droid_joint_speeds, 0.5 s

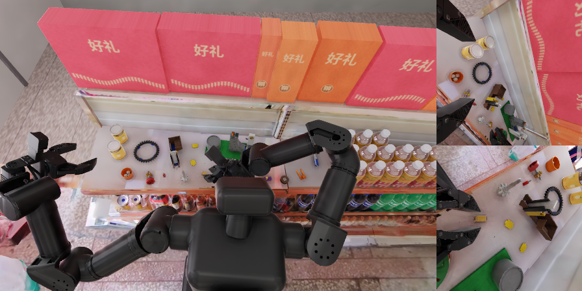R joints -118 -22 118 -130 -130 14 -39, 322 115 48, 31 49 -82, 84 -54 0, 31. L joints 40 54 97 -118 23 64 -94, 266 550 276, 71 -39 -58, -49 -87 -1, 103. Camera -167 46 1088, 53 3 -85, 8 -100 1

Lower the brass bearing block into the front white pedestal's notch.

[0.04, 0.04, 0.02, 0.03, 0.03, -0.02, 0.00, 0.70, 0.00, 0.00, 0.00, 0.00, 0.00, 0.00, 0.00, 0.00]
